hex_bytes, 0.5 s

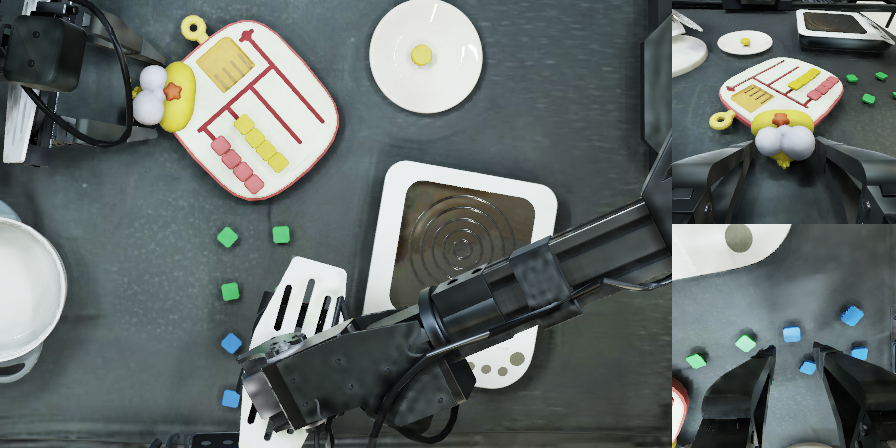R 45 856 -100, -1 100 -1, -29 -1 -96, 27. L -59 866 105, 87 47 -15, -14 -5 -99, 53. Camera 884, 11 99 0, 99 -11 0

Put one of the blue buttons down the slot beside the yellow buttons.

7F78008077FB7FB8038CB7FB7FF7FF800800800C58
